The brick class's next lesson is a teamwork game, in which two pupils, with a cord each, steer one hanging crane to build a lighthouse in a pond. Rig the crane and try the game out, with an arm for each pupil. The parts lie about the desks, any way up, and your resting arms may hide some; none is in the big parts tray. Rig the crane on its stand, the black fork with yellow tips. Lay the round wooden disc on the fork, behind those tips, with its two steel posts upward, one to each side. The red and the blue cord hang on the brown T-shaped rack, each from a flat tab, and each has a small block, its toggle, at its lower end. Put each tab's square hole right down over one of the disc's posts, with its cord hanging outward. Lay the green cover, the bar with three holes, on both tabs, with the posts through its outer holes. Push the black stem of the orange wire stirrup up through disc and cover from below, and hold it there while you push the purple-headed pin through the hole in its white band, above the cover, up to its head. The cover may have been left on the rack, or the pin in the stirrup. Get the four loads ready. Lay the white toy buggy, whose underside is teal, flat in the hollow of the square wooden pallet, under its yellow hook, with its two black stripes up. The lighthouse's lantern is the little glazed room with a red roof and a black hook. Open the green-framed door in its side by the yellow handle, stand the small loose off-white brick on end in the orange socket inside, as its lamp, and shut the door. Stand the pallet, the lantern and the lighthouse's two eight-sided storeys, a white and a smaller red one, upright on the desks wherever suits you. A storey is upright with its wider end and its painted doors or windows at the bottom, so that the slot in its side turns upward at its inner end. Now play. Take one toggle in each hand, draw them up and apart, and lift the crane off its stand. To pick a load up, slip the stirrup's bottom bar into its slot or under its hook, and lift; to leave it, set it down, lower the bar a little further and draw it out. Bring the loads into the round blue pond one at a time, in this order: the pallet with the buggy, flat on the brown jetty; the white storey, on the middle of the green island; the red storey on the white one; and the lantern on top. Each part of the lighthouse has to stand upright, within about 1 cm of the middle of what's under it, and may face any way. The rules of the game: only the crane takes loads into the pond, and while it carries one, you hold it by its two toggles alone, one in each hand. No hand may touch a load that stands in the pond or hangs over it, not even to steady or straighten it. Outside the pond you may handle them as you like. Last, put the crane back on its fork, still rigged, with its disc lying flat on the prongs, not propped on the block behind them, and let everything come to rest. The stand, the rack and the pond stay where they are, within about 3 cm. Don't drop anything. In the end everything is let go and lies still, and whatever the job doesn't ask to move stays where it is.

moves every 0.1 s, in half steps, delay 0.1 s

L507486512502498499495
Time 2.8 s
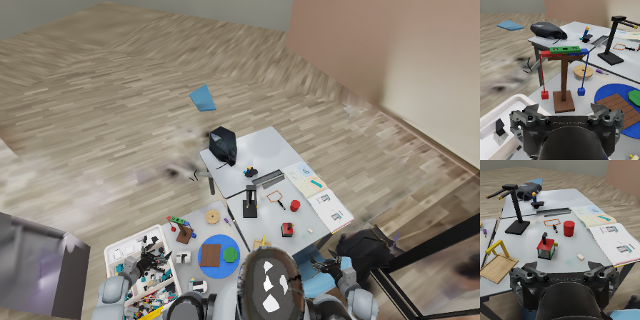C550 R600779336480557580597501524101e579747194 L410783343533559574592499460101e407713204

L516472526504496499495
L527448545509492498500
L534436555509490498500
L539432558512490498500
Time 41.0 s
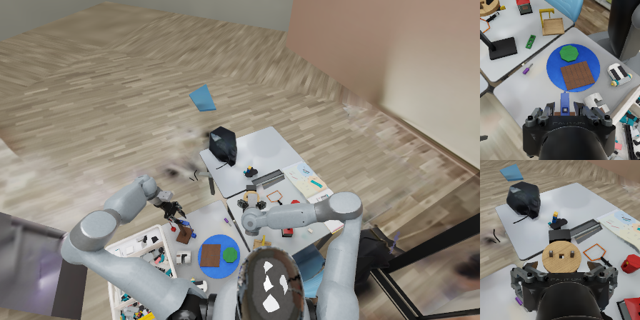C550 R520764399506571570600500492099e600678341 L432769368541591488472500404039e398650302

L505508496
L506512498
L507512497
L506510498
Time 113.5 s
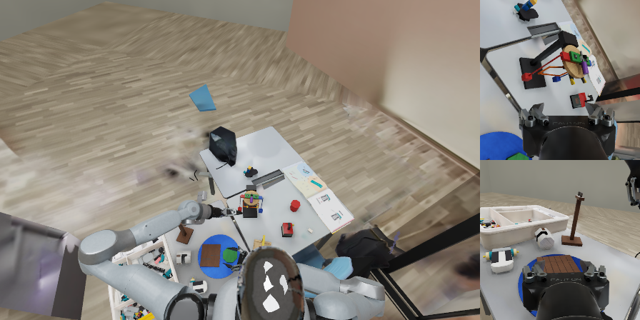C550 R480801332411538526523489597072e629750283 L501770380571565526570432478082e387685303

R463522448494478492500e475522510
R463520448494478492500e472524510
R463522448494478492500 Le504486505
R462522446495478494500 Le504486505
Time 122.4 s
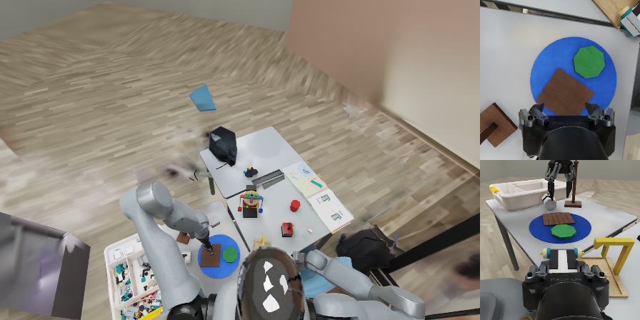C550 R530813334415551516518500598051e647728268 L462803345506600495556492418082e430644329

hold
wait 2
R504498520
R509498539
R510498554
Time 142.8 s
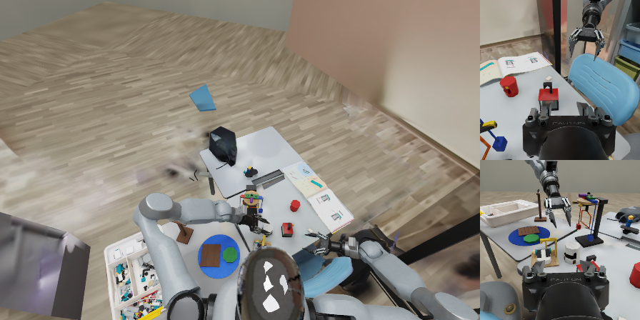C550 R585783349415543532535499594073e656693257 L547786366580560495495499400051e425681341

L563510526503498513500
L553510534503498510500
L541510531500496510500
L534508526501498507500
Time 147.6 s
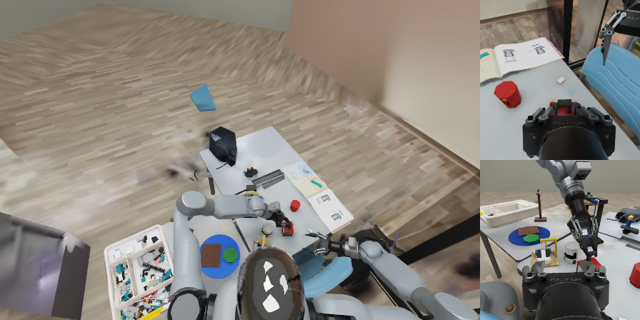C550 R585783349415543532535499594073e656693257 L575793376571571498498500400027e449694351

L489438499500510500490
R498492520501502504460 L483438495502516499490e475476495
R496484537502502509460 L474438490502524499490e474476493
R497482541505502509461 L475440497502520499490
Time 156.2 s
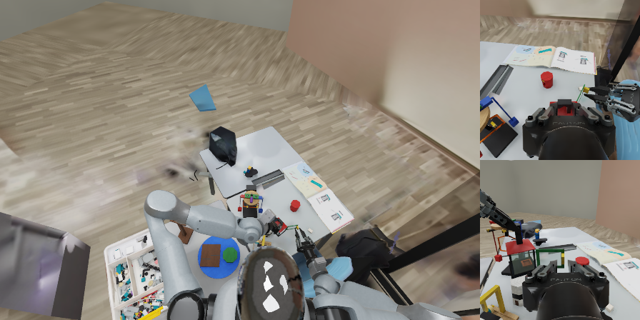C550 R579777364483526595598500518022e655704253 L556763366556570543561500420027e428681343

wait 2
R505492475
R511486450
R532486454488494494505
R553486470478490489505
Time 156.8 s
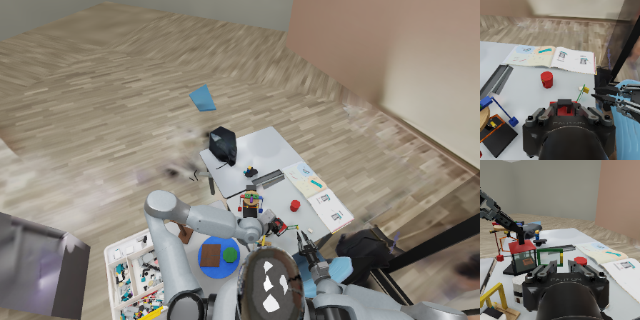C550 R584775357481532593598500520025e655689257 L556763366556571543561500420027e428681343

R547480488486492489500
R540490501483490488500
R548500512475486485500
R549502525474484480500
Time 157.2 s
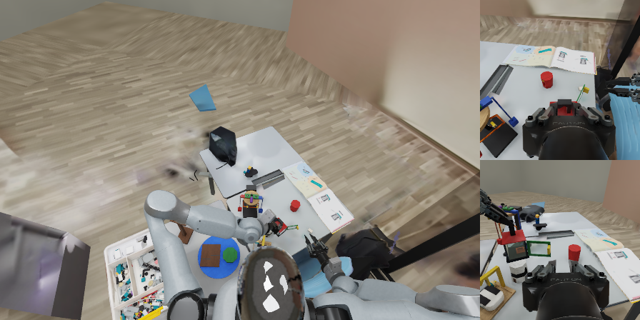C550 R593775356478547586596496527027e652668262 L556763366556571543561500420027e428681343

R540512527474486480500
R531518529475486482500
R528520531473486483500
R526524533473486483500 L501500502500508500490
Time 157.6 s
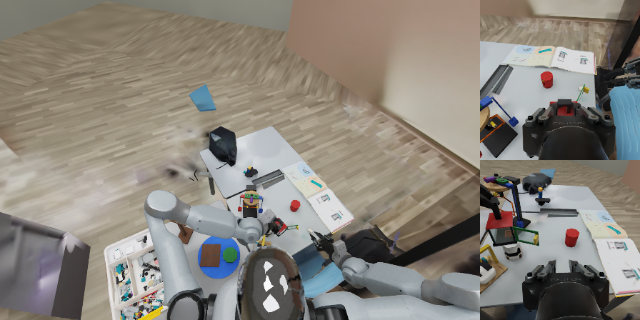C550 R599780360477567570592491539027e649657266 L556763366556571543561500420027e428681343

R525528534475486482500 L504500502500516500490
R519534533473486483500 L502498512501524502490
R516536533473486486500 L504496515501530502490
R518536535475486485500e511544545 L501498520500530500490
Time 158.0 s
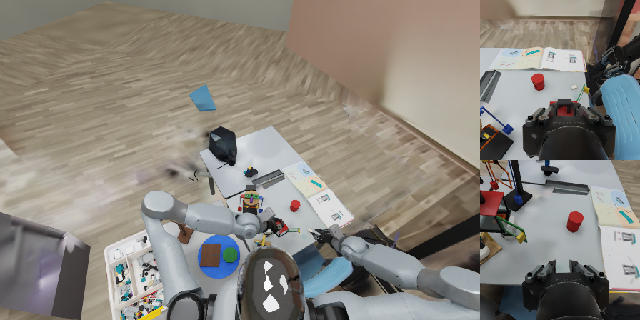C550 R602788365479583551585490552027e649660272 L558763366564571531544500410027e426679342

R519538533473486483500e490514580 L502500519500532500490
R516538533472488484500 L502500522501532502490e505470496
R518540532472486481500 L502498522501530502490e514466501
R518542529472486481500 L504496520503530500490
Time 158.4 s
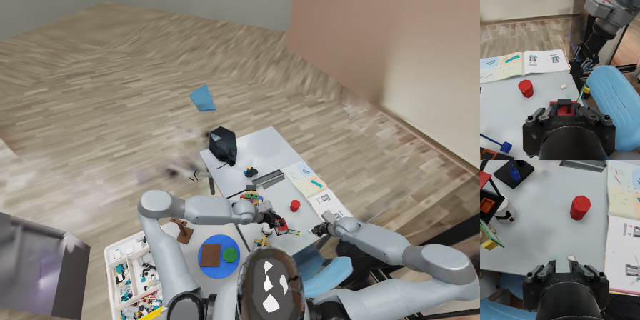C550 R605796370485594531578492562027e644661290 L559763367569571513520499402027e425675341

R520542528471486483500 L505498519502532499490
R515524521484492490500e442482583 L504498517500518500490
R515520521487494490500e441486573 L502498519501512502490
R517526512481492487500 L503498507500520500490
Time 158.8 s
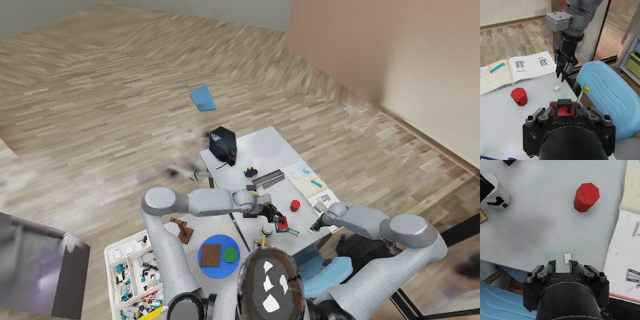C550 R608802373492599514573496569027e633658309 L560763369570571501502499400027e429673342

R515524521484492487500 L503496513502520499490
R509514514491496495500 L501496514503510500490
R507512512493496495500e456496541 L503498510502512499490
R507512512492496493500e447494546 L504498505500518500490
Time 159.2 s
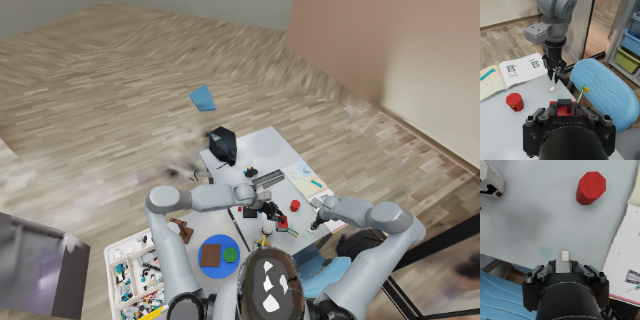C550 R609806376497600505570499572027e624659320 L561763370570570492489500401027e432673344

R508510509492494493500 L503498513500514500490
R509510508493496495500 L503498510500512500490
R507506505 L503500510500522500490
R504502505e473494517 L506500511500530500490
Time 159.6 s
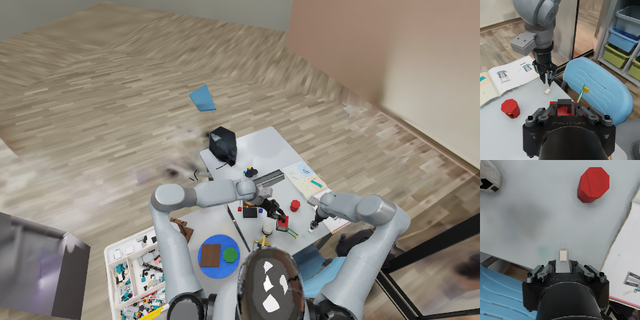C550 R610808378500600500567500574027e617659326 L561763370568571482475499403027e437673345

Re471490515 L505500519503524500490
R504498502 L504498517502518499490
R503496503 L502500509500510500490
R501496504 L501500507
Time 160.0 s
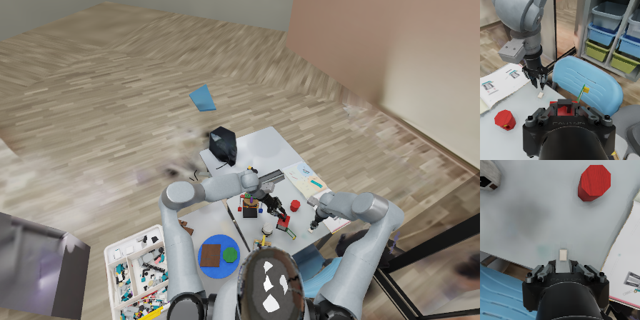C550 R610808377500600500567500574027e614658328 L562763372565571473461500408027e443673348

R499496506
R498496504
R500496503
R501496504
R500496503
R500498503
R500498503
R500498503
R500498503
R500498503
R500498503
R501520504
R501536504500502500500
R500534500
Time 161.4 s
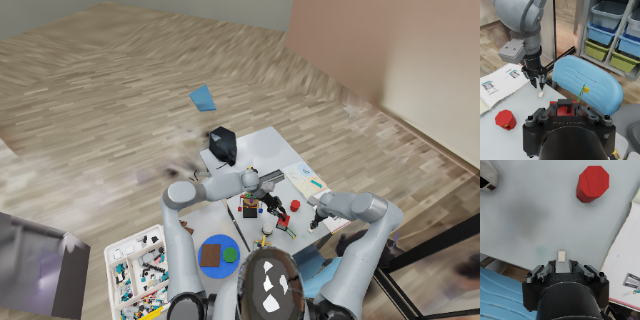C550 R611812378500600500568500573027e614660329 L562763372565571472461500408027e444674348

R500528500
R500526503
R499526498
R498520501e487512513
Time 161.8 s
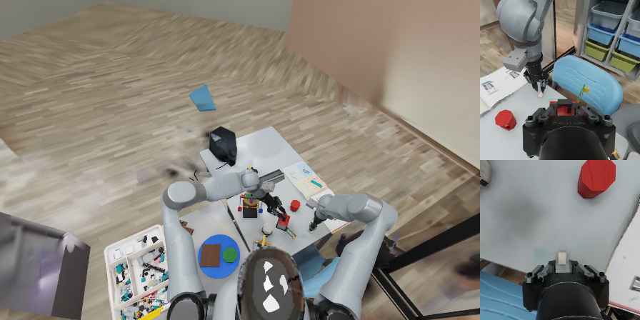C550 R610817378500600500568500573027e613664331 L562763372565571472461500408027e444674348

R498516501e484510513
R503510500
R503512497
R502512499
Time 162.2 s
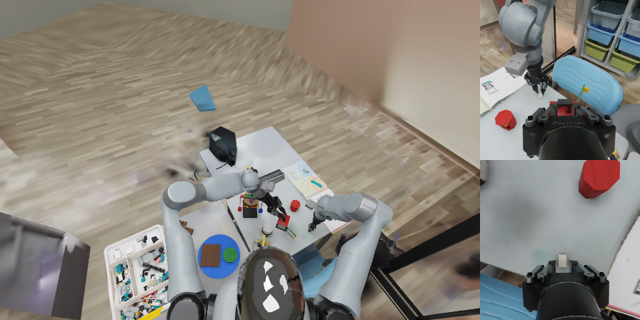C550 R610819378500600500568500573027e612666332 L562763372565571472461500408027e444674348

R502514499
R500514500
R498510501
R497504500500500500472
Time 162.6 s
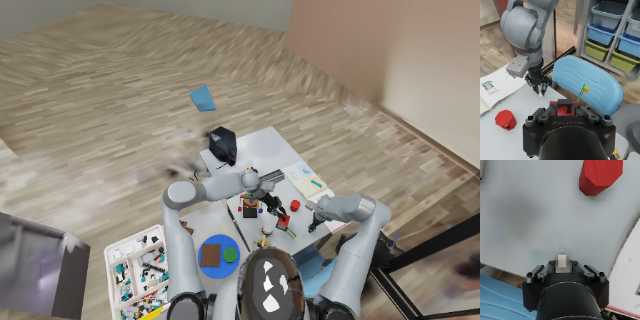C550 R611821378500600500568500573027e612667333 L562763372565571472461500408027e444674348

R498502501500500500472
R498502501500500500483
R498502501500500500485
R497502500500500500485
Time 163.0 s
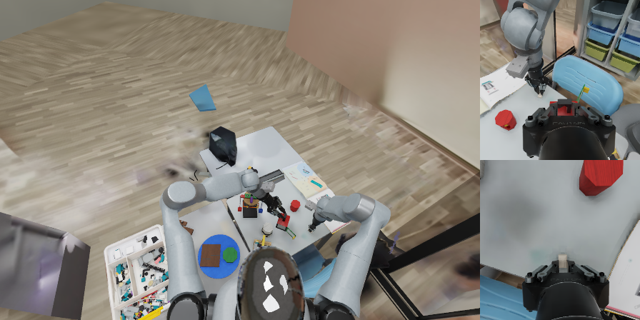C550 R610821378500600500568500573015e612665332 L562763372565571472461500408027e444674348

R499502498500500500485
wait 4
R499476498
R499450498
R489420493506498508490
R479406481512496518490
R468414464516496526490
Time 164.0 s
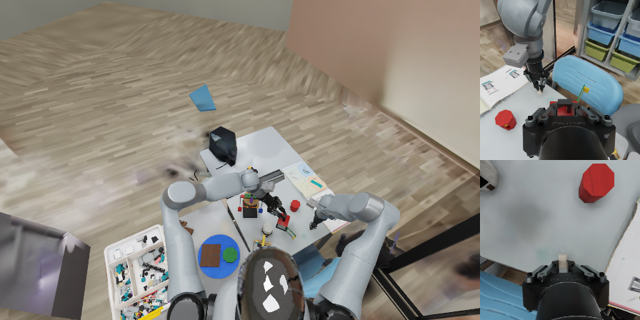C550 R607805376491599506566501575015e619656322 L562763372565571472461500408027e444674348

R459428459520494530490
R455434454519494533490e584472391
R458434454518494532490e582486385
R453434458521494532490
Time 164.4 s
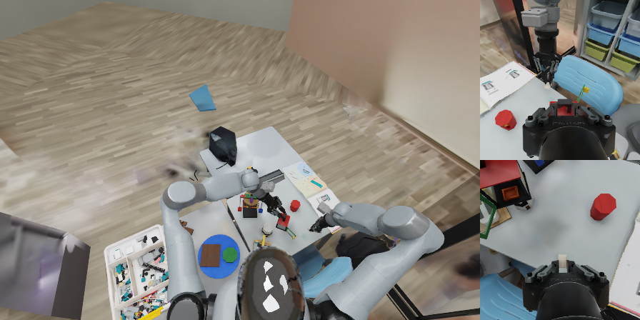C550 R600794368471594517562505578016e631650304 L562763372565571472461500408027e444674348

R453432458521494532490
R458438457519494533490
R460440463521494532490
R466450468521494532490
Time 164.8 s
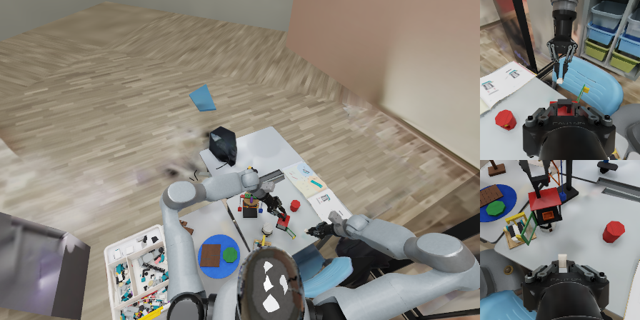C550 R591781360449581529557507582016e642651284 L562763372565571472461500408027e444674348

R469456471521494532490e538540420
R480470478520494530490e537552434
R480476485521494532490
R493492495521496532490
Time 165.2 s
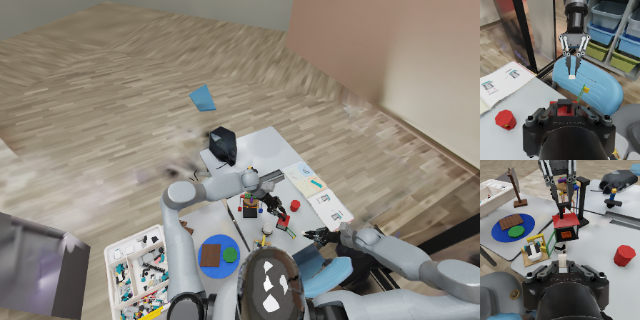C550 R584773355430561537550507586016e650662269 L562763372565571472461500408027e444674348

R499504498520494530490
R499512506520496530490
R497512515520496530490
R492512525520496530490
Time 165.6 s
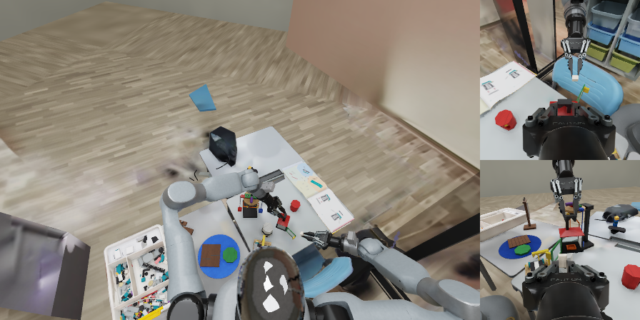C550 R581775354416538538543505590016e653688259 L562763372565571472461500408027e444674348

R489506540522500534490
R482498554521500529490
R484504547514498520490
R486502537511498517490
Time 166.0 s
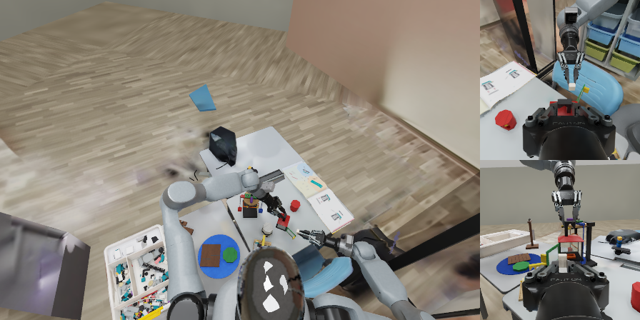C550 R577776361409515540541503591016e648725250 L562763372565571472461500408027e444674348

R489504527510498512490
R494506518505500506490
R495504517504500505490
R493502513504498505490
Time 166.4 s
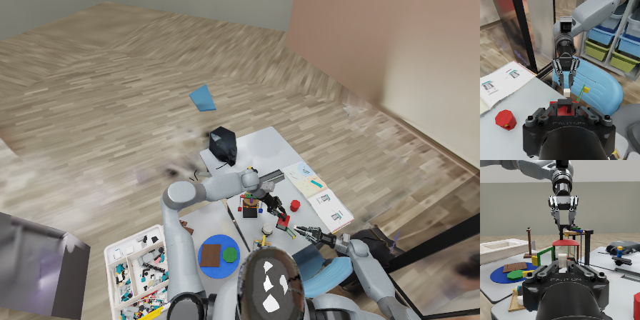C550 R575777365408507539540501592016e643736253 L562763372565571472461500408027e444674348

R492504512504498505490
R494504512504500505490
R494504512504500505490
R493502511504498505490
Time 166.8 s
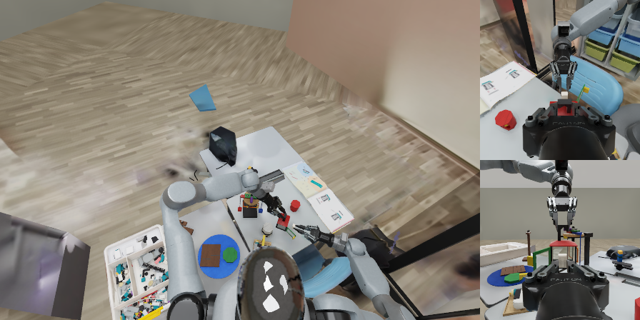C550 R573778367408502539539500592016e640740256 L562763372565571472461500408027e444674348

R495502509504500505490
R498502507
Re503496507
Re505494506
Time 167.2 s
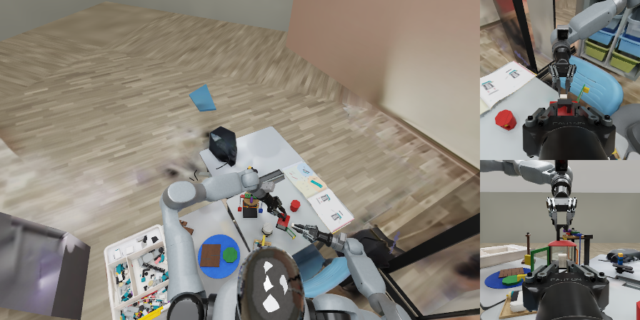C550 R573778368408500539539499592016e639742257 L562763372565571472461500408027e444674348

hold
hold
hold
R486500509
R472500513
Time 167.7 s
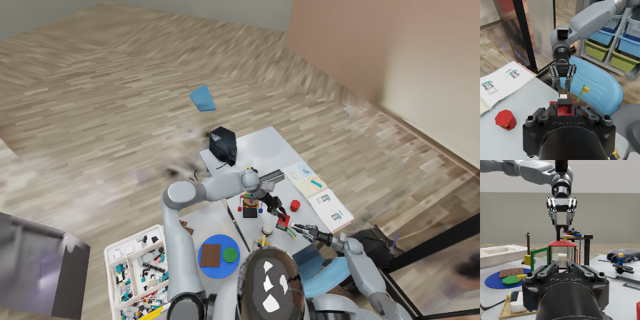C550 R572778369408500539539499592016e639742258 L562763372565571472461500408027e444674348

R475498507
R478498508
R479502509498500501490
R475500507
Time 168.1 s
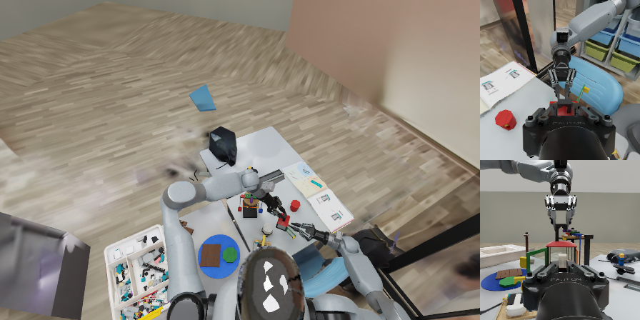C550 R567778371408500539539500592016e638743259 L562763372565571472461500408027e444674348

R479500506
R484500505
R488504504
R490506503
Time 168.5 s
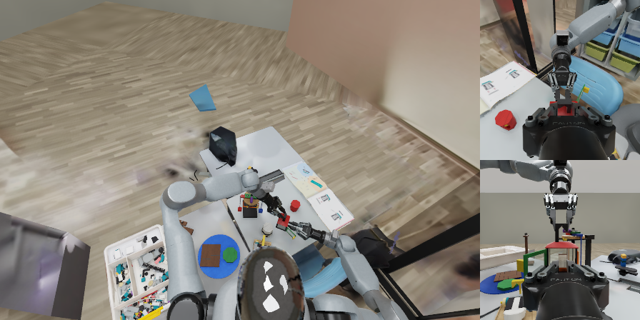C550 R564779372408500539539500592016e637745260 L562763372565571472461500408027e444674348

R491506505
R494508502
R497508500
R500506500
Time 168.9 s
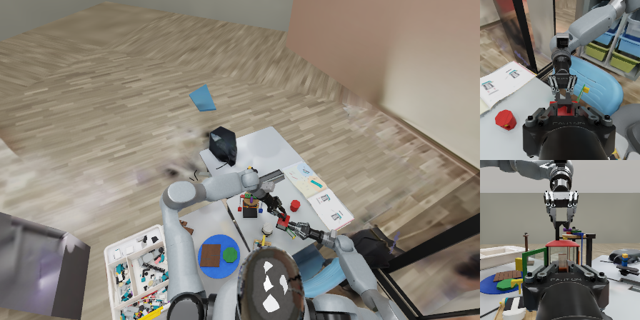C550 R563780372408500539539500592016e636746260 L562763372565571472461500408027e444674348

hold
hold
hold
R500502500501500502514
R500500500501500502513
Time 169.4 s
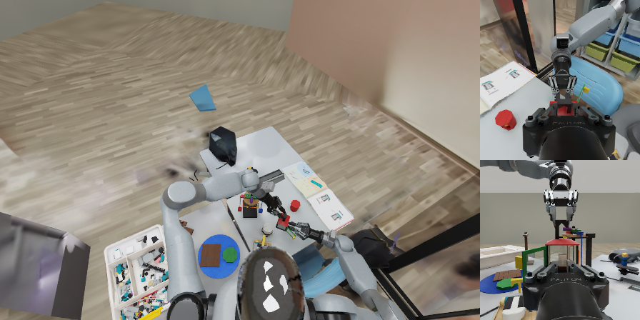C550 R563780372408499539539500592017e636746260 L562763372565571472461500408027e444674348

R500500500500502500510
hold
hold
hold
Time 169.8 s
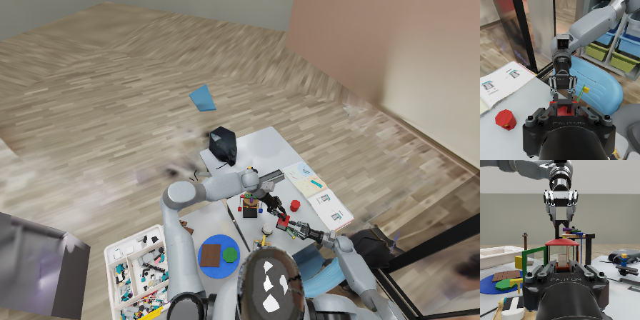C550 R563780372408499540540500592026e636746260 L562763372565571472461500408027e444674348

hold
R522502490
R543502480
R563502482497504500500
R571498486496508498500
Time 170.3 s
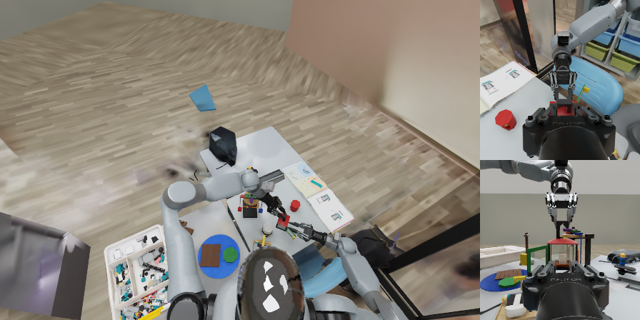C550 R572780369409499541541500591026e639742257 L562763372565571472461500408027e444674348

R568498489497508497500
R566496495496518495500
R569492503493528495500 Le493512501
R543494496495518497500 Le493514501
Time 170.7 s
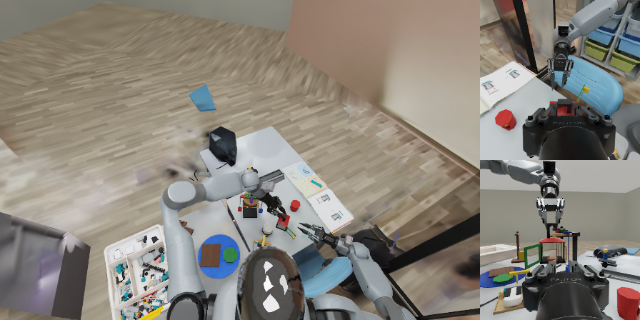C550 R587778369416504554554501584026e643735250 L563762372565571473461500408027e444674348

R517502489495518497500e508474455
R510506487493528495500e506464438
R500510474491530495500 L497506500500490500490
R489510470492530496500 L496512498500482500490
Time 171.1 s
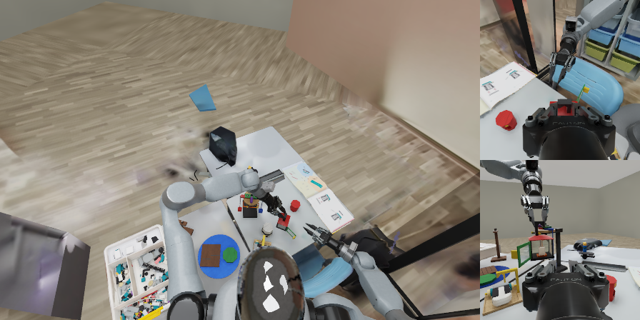C550 R590779368428509568569502573026e645728240 L562763373566571475464501407027e441675347

R479514468492530496500 L491516489499476498490
R476516468492530496500e483484431 L491518486499470498490
R472512469492528496500e472498430 L489518483498468501490
R473512470492530496500 L491516479498470501490
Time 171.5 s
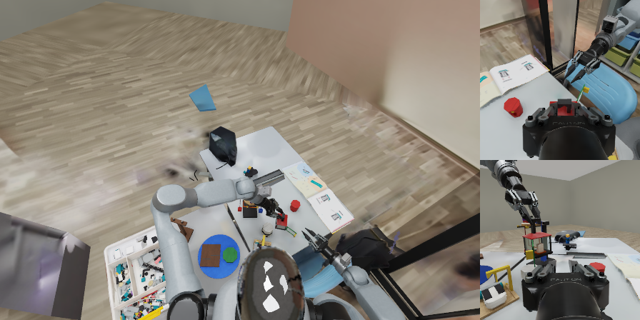C550 R587784363449517584586502552026e642722226 L560766373570571493489501401027e432677345

R473512470493532495500 L494516479499470498490
R472512469492532496500 L492520481499468498490e464528488
R470512470493530498500 L492520478497468500490
R470512473493530498500 L495516478497468500490
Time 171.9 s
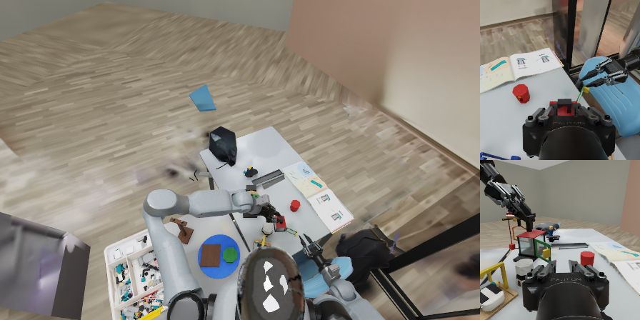C550 R584786358469522592595500532026e635724216 L558770372570571508512500401027e427681342

R475512476493526498500 L496516480500468500490
R478506482494520499500 L495518478500468500490
R487504490498510501500 L494518477499468498490
R492500496e487510490 L496514480499472498490e509514505
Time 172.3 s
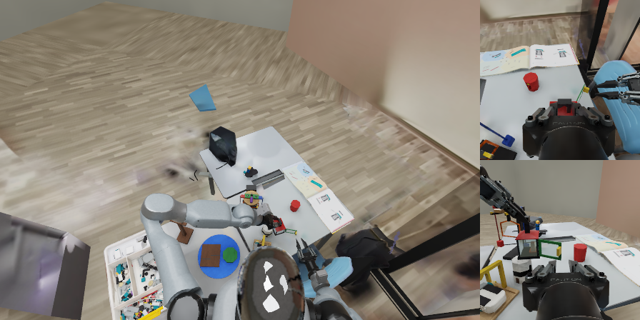C550 R581789354483526595598500518026e628728209 L556774370565571527537501407027e424686342

L500508484499484498490e511502507
L501508489500486500490
L498510494500482500490
L502510483500484500490
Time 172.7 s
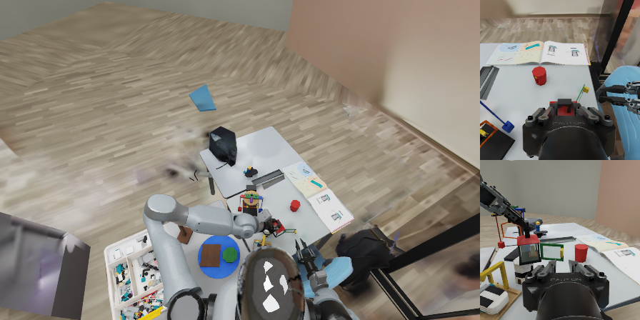C550 R581788354483526595598500518026e627729209 L555776368560571536551500414027e426689343

L501506489500488500490
L504506489499488498490
L501508494500482500490
L502506490500490500490
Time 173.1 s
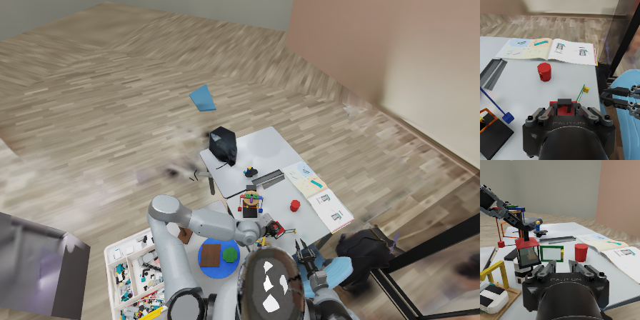C550 R581789354483526595598500518027e627729208 L555778367556571543560500420027e428692344

L504500492
hold
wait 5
R498506520500498500500
R496510534
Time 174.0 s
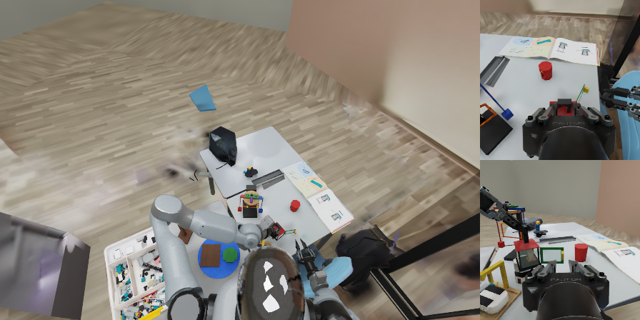C550 R581789357482526595598499519027e627731210 L555778366556571543560500420027e429693345

R497508528500498500500
R496508521
R495508519
R495506519
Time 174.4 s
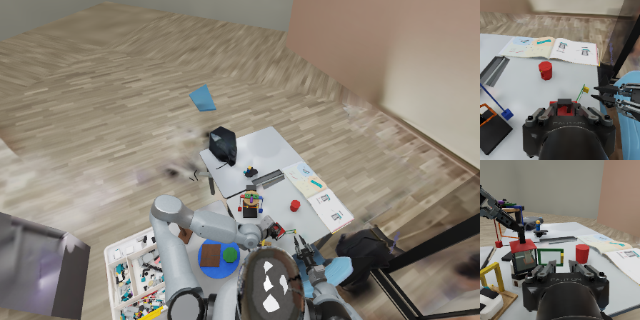C550 R580791361481526595598499519027e627735213 L556778366556571543560500420027e429693345

R495506517
R497504513500498503500
R496504511
R499504511
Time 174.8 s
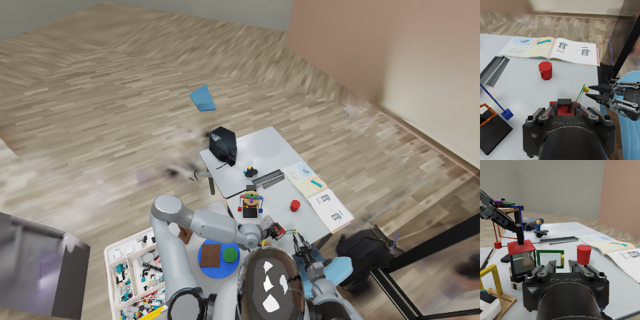C550 R579791364480526595598500520027e627738216 L556778366556571543560500420027e429693345

R496504511
R496504508
R497502505500500500479
R498502501500500500479
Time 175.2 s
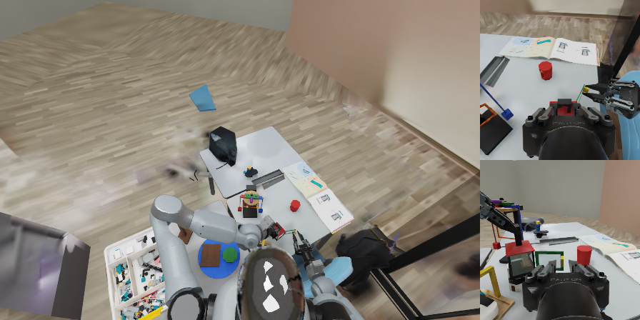C550 R579792366480526595598500520013e627739217 L556778366556571543560500420027e429693345

R499502498500500500486
hold
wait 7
R498500504498494501500 L501500502500508500490
R498500507498486501500 L501500504500514500490
